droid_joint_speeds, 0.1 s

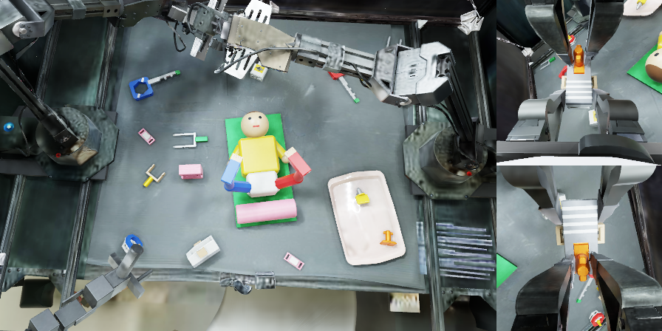R joints -11 38 -44 -30 98 10, 191 21 190, 48 -14 -87, 79 -37 50, 12. L joints 46 6 29 -83 41 -34, 220 48 162, -7 -87 -49, -79 35 -50, 31. Camera -292 25 909, 28 0 -96, 5 -100 1

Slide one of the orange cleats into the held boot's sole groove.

[-0.02, 0.00, 0.04, -0.02, 0.03, -0.02, 0.26, -0.07, 0.00, 0.01, -0.01, -0.02, 0.01, 1.00]
